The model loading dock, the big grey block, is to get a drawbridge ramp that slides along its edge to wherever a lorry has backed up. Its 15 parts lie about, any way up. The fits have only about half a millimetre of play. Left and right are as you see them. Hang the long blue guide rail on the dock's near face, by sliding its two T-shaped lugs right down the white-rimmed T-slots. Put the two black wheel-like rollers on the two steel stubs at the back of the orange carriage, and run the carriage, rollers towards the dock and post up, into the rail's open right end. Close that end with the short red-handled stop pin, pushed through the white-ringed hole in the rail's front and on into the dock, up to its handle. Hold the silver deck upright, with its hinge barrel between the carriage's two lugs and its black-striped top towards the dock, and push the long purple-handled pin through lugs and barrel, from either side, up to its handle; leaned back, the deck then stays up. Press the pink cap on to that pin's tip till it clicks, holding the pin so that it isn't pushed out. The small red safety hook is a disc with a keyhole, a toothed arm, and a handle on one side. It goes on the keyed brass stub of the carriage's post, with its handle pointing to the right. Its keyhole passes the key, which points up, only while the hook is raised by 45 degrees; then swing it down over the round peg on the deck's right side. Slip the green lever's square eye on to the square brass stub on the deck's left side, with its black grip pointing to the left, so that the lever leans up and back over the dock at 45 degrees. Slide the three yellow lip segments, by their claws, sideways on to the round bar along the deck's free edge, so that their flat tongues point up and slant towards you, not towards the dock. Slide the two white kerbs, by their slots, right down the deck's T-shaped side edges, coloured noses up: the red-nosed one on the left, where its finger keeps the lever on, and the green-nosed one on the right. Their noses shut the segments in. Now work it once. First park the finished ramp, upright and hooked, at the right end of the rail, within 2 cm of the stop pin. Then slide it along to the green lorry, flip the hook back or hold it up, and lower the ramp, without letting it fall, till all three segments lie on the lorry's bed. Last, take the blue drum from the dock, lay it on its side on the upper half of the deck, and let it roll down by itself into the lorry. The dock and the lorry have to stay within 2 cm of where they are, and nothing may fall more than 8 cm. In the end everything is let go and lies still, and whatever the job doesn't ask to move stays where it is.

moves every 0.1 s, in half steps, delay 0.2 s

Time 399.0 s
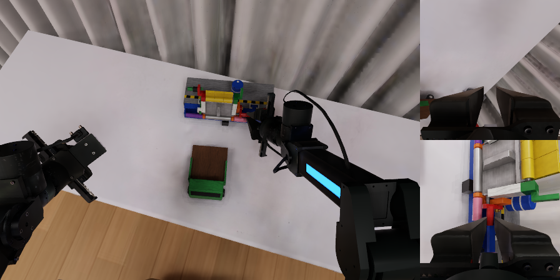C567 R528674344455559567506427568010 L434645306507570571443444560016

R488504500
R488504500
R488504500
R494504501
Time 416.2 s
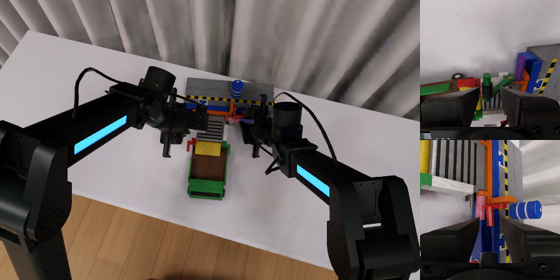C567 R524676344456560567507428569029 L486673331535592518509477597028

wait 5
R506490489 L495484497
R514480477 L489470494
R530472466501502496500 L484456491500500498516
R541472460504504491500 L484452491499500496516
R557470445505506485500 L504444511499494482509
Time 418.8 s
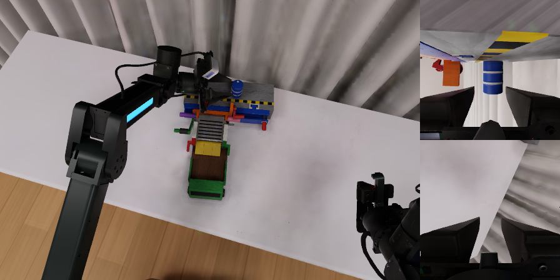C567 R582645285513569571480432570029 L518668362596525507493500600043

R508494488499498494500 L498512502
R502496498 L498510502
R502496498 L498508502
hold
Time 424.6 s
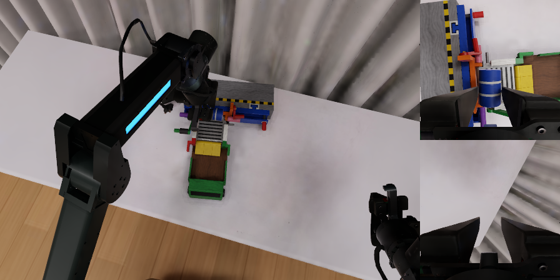C567 R586644280517570569476435572029 L504666339528596500485504401032

L495512507
L493500505
L492500503
L492500503
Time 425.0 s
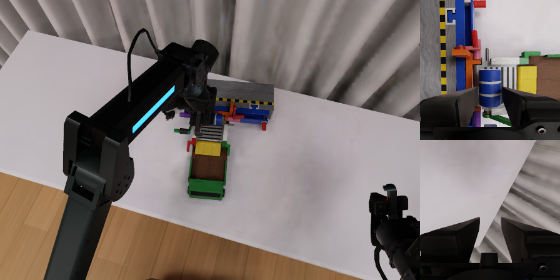C567 R586644280517570569476435572029 L504672339527596500490503401032

L494500503
hold
hold
hold
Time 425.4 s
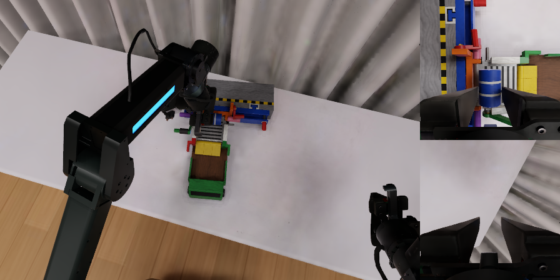C567 R586644280517570569476435572029 L504672340526596500490503401032

L498506500
L498512500
L500510500
L498514500
L498518500500498502490
L498514500
L498512502
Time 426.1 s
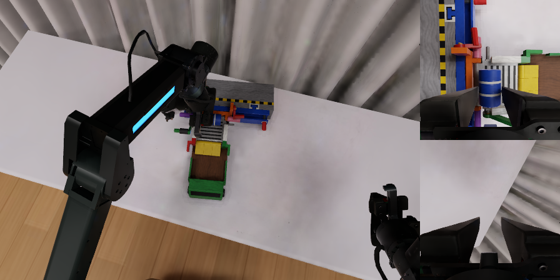C567 R586644280517570569476435572029 L503673340526597500490503401032

L500512502
L500514500
L498514500
L498510500
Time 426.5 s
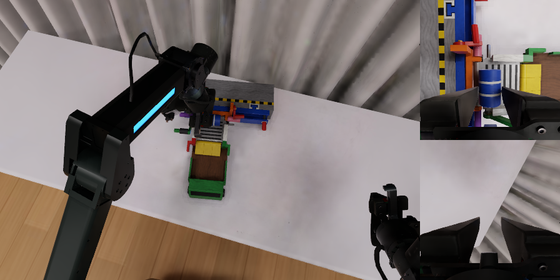C567 R586644280517570569476435572029 L503675340526597501491503401032

L500506500
L500504500
L500504500
L500504500
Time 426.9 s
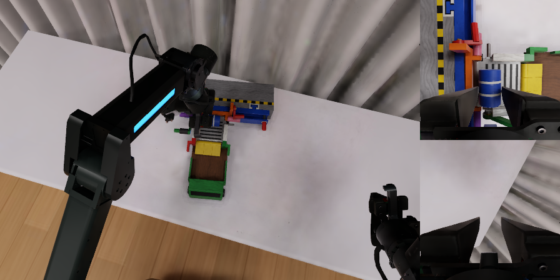C567 R586644280517570569476435572029 L503676340525597501491503400032

hold
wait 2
L500500500500500500514
L500500500500500500509
L500500500500500500507
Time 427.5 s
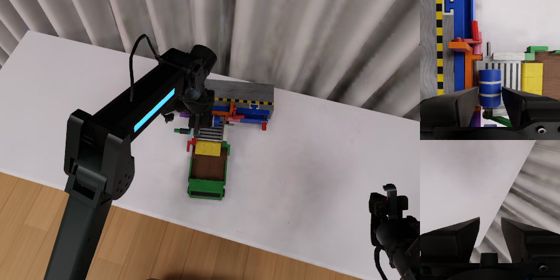C567 R586644280517570569476435572029 L502676340525597501491503400032

hold
hold
hold
L500484498
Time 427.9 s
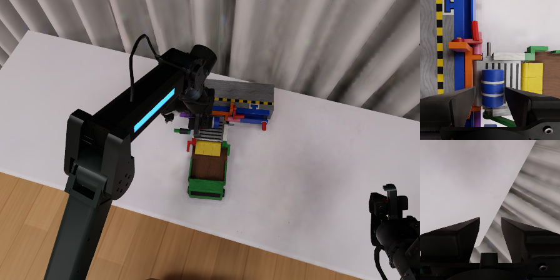C567 R586644280517570569476435572029 L502676340525597501491503400040

L499470494
L498450490
L500432490
L501450494
L501476492
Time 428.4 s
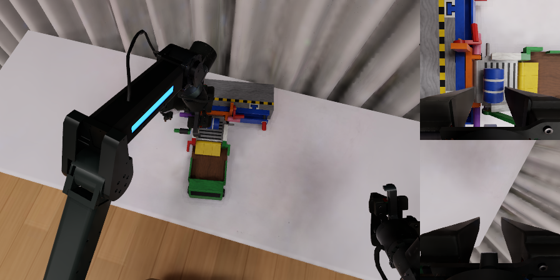C567 R586644280517570569476435572029 L502671340525597501491503400040

L499496492
L501496494
L501494496
L501494496
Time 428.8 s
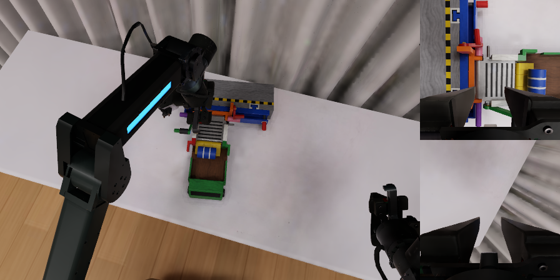C567 R586644280517570569476435572029 L502667340525597501491503400040

L502494498
L502494500
hold
hold
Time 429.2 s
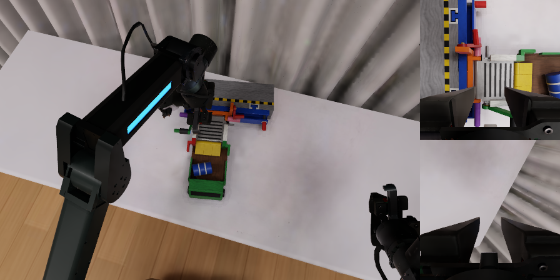C567 R586644280517570569476435572029 L502667339525597500491503400040

hold
L488480502504502499500
L477460506508504499500
L457434512514506497500
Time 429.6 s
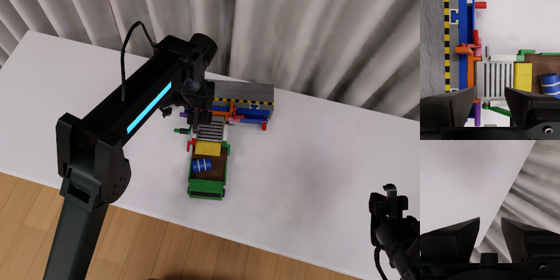C567 R586644280517570569476435572029 L502666339525597501491503400040

L441424513518508499500
L425416510524510500500
L418414505527512501500
L410418498531512502500
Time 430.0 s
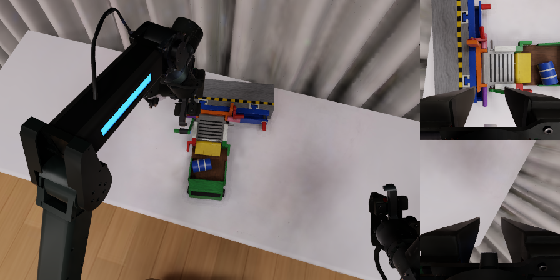C567 R586644280517570569476435572029 L495653340527596509488512401040

L403424494533514504500
L414444487531512504500
L426460487529512505500
L434470486528510507500
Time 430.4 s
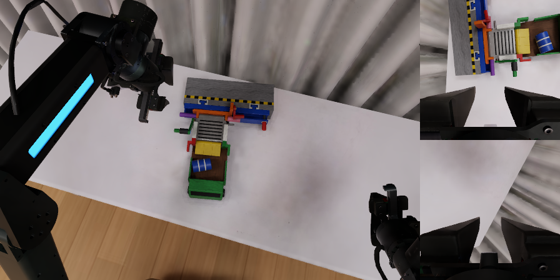C567 R586644280517570569476435572029 L477637338527593524482529406040

L458478492521508504500
L455482488521508506500
L447486477522508508500
L436480471526508509500
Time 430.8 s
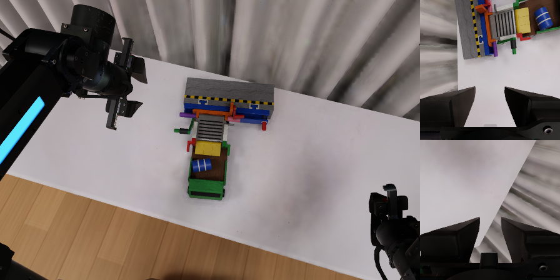C567 R586644280517570569476435572029 L466632334525590535477541412040

L453482486522506508500
L456492482522508510500
L449502469525508512500
L440500460527508515500
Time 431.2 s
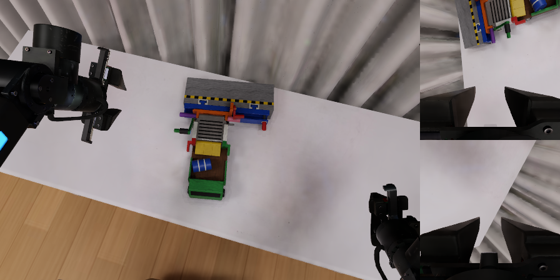C567 R586644280517570569476435572029 L456629328523587545472550418040

L458494479523506512500
L463506478521506512500
L460520469523506514500
L452524460526506518500
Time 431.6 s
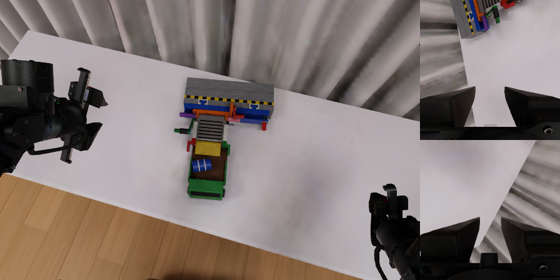C567 R586644280517570569476435572029 L447630320518582554466557425040

L466510482521504512500
L473512489518504511500
L477518486516504511500
L479520484514504512500
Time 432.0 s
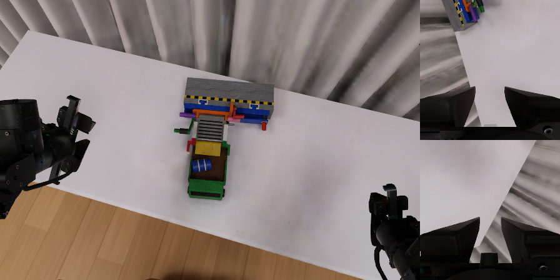C567 R586644280517570569476435572029 L440635313513578562460561432040

L480514491514504510500
L485506497512504508500
L489504498511504506500
L494504499511502504500
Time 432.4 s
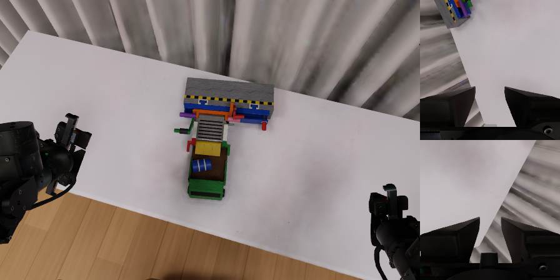C567 R586644280517570569476435572029 L436640309510575565456562435040

L494506499509502504500
L494504501509502504500
L492502501509502504500
L492504499509502504500
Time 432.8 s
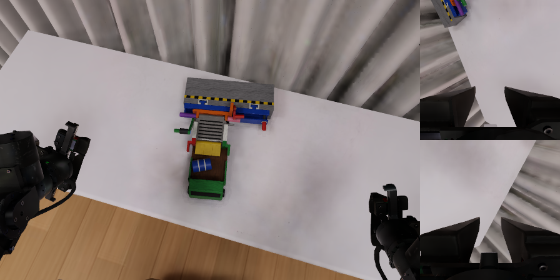C567 R586644280517570569476435572029 L435643307508573567455563437040

L494500501509502504500
L497498505507502503500
L498492509507502503500
L497494507505502503500
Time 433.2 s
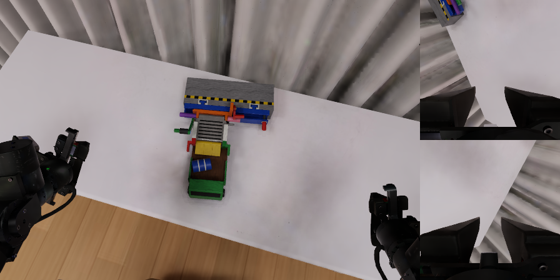C567 R586644280517570569476435572029 L434644306507572569453564438040

L499494506
L499494506
L499494504
L498496502
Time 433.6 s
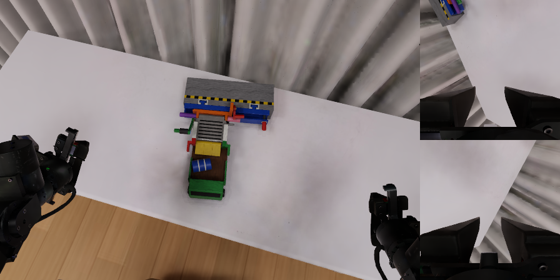C567 R586644280517570569476435572029 L434644306507572570453564439040

hold
hold
hold
hold
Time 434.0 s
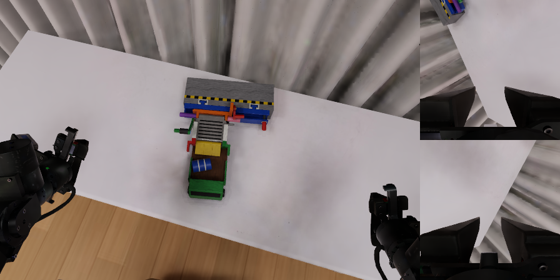C567 R586644280517570569476435572029 L434644307507571570452564440040

hold
hold
hold
hold
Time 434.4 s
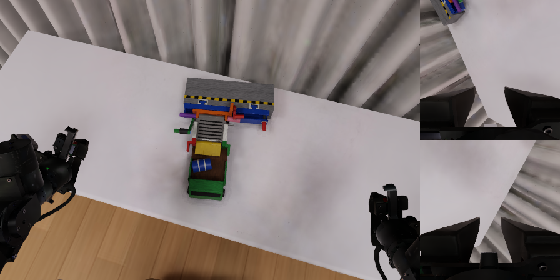C567 R586644280517570569476435572029 L434644307507571570452564440040

hold
hold
hold
hold
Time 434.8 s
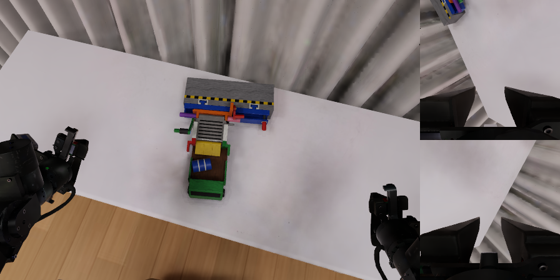C567 R586644280517570569476435572029 L434644307507571570452564440040

hold
hold
hold
hold
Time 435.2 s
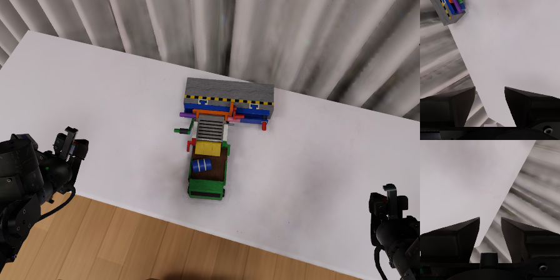C567 R586644280517570569476435572029 L434644307507571570452564440040

done
